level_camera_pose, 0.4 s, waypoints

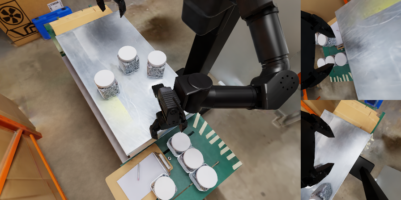R -186 612 801, 1 100 0, 91 0 -42, 102. L 92 725 189, 11 97 -20, 96 -5 29, 102. Camera 929, 1 90 44, 100 -2 0
R453653450501600500591500458102 L523681297511597480596495529102

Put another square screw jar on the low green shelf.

R443652460500600500590500457103 L499672316505599486599496511103
